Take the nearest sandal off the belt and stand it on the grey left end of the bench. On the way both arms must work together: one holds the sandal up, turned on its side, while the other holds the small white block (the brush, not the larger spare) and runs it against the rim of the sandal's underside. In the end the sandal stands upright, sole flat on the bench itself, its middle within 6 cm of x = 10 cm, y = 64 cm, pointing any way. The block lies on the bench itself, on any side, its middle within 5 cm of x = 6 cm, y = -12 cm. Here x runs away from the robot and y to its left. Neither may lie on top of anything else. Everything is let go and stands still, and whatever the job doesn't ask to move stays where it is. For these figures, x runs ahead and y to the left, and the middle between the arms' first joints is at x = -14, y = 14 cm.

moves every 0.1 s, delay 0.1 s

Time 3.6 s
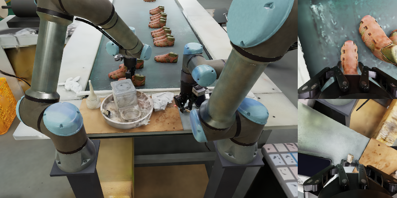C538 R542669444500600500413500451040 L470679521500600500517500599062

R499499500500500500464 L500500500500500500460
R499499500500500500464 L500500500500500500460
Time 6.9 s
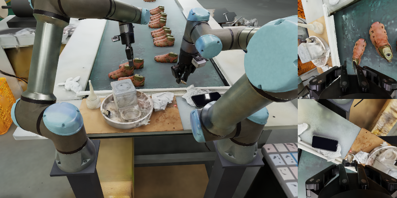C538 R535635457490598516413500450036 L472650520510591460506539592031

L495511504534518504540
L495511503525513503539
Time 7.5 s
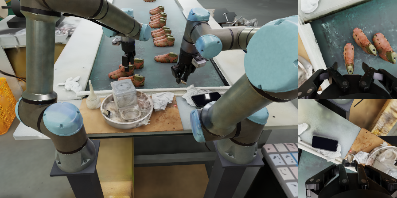C538 R535635457490598516413500450036 L469656522500600499526501597087

hold
hold
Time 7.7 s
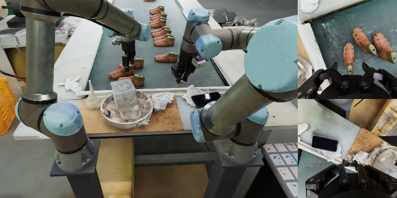C538 R535635457490598516413500450036 L469656522500600499526501597087

L500508499
L500516499500501500500
L501535499500502500495
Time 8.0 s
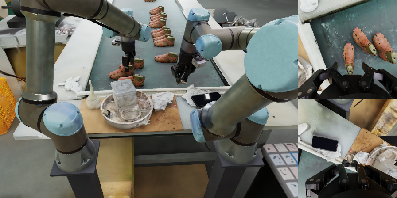C538 R535635457490598516413500450036 L469657522500600500526500597087

L501548499499502500495
L501550498499501500495
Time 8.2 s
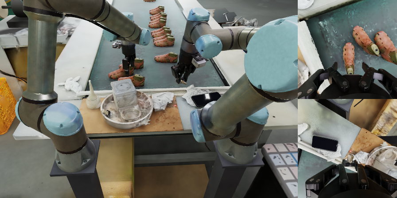C538 R535635457490598516413500450036 L469664522500600500527500596085

L500543499
L499530499
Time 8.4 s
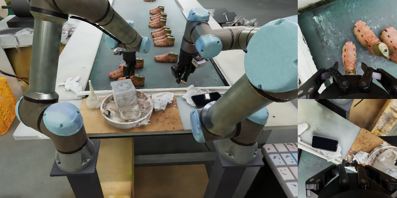C538 R535635457490598516413500450036 L469672521500600499527501596082

L499523499
L499511499500500500460
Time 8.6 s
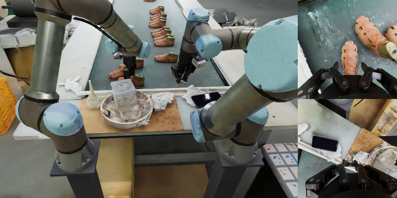C538 R535635457490598516413500450036 L469678521500600499527501596082

L500506500500500500460
L500501500500500500460
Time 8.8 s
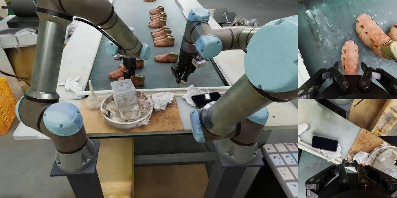C538 R535635457490598516413500450036 L469679521500600499527501596073

L500501500500500500460
L500501499500500501460
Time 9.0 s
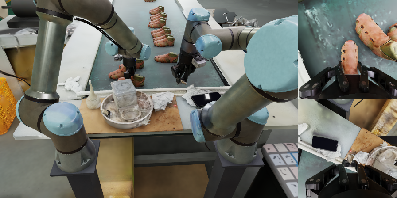C538 R535635457490598516413500450036 L469680521500600499527500596059

L500501499500500501460
L500501500500500500460
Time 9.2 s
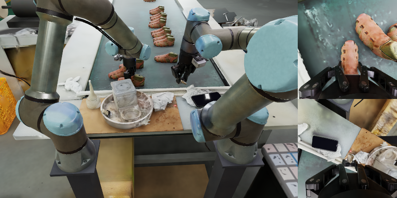C538 R535635457490598516413500450036 L469680521500600500527500596059

hold
hold
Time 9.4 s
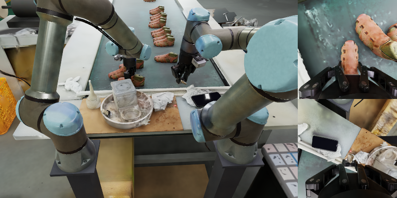C538 R535635457490598516413500450036 L469680521500600500527500596059

hold
hold
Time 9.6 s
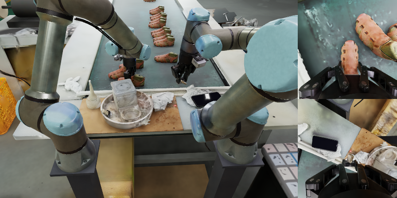C538 R535635457490598516413500450036 L469680521500600499527500596059

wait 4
R498498503 L500492501
R496496506 L500483502
R491490513 L500461504499500500490
R488487517 L500445507498499500490
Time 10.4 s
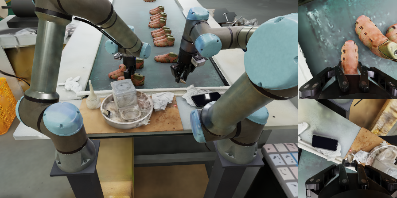C538 R534634458490598516413499450036 L469676521500600499528501596059

R483481525 L502439504484493498490
R480479529501500500490 L504444499470487496490
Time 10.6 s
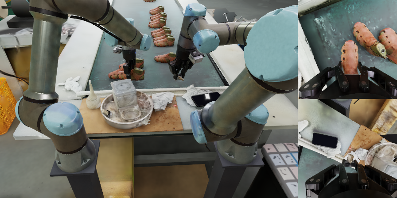C538 R531631461490598516413499450036 L469666522500600495527504596059

R478476533510499505490 L507453495460482495490
R477476533518499510490 L508460491459482495490
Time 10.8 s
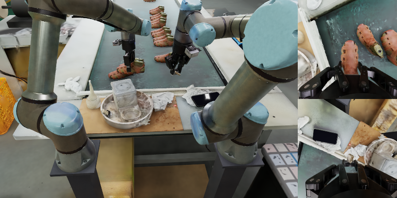C538 R527627467489598518413500450036 L470656522505597475518524595059

R478477531525498514490 L510464488458483495490
R479478530525499515490 L511464485458483495490
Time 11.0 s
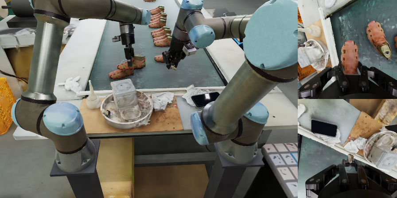C538 R523623473482594530414499449036 L472649520513586451509548587059

R481480528526498515490 L513467482459483495490
R481480528526499515490 L514468481459482496490
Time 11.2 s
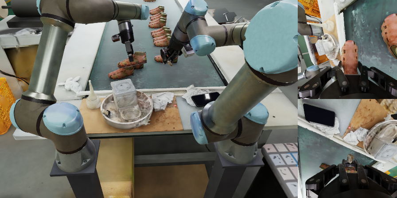C538 R519619478472585544414499449036 L474642517522570432503569572059

R480483529526498514490 L515469480459482495490
R480487530526499515490 L516470480458482495490
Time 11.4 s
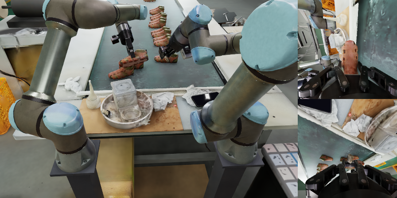C538 R515615483464573557415499448036 L477637513533549419498586552059

R479493532525498514490 L516470479461484495490
R479498532523499514490 L516470479464485496490
